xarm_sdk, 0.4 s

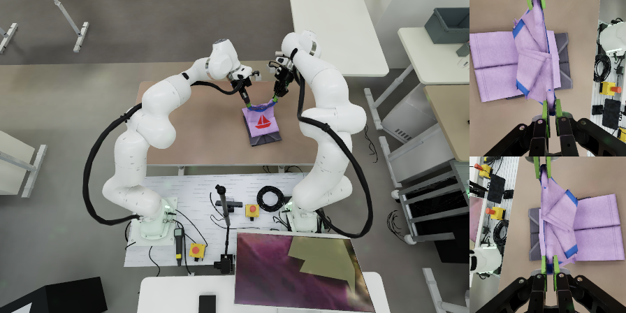R 527 -263 183, -47 40 -78, 88 17 -44, 12. L 493 -117 185, -35 -39 -85, -88 -17 44, 12. Camera -240 -25 1150, 41 -1 -91, -3 -100 0
right.set_servo_cartesian([526.8, -263.2, 182.9, -150.6, -25.7, 87.0])
right.set_gripper_position(112)
left.set_servo_cartesian([492.8, -117.3, 184.9, 152.6, -16.3, -70.8])
left.set_gripper_position(111)

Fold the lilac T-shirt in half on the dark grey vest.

right.set_servo_cartesian([459.7, -275.8, 227.2, -161.7, -26.2, 92.6])
right.set_gripper_position(1)
left.set_servo_cartesian([428.7, -128.9, 228.3, 163.1, -15.2, -74.2])
left.set_gripper_position(0)
